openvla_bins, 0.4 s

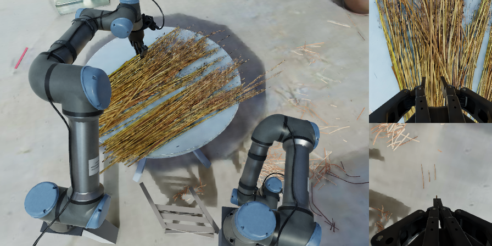R 431 450 1506, 0 50 87, 53 74 -43, 2. L -221 -340 1281, 0 51 86, 65 65 -38, 30. Camera 1090, 0 -51 -86

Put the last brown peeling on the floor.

152 181 195 129 125 122 0 128 128 128 128 128 128 88
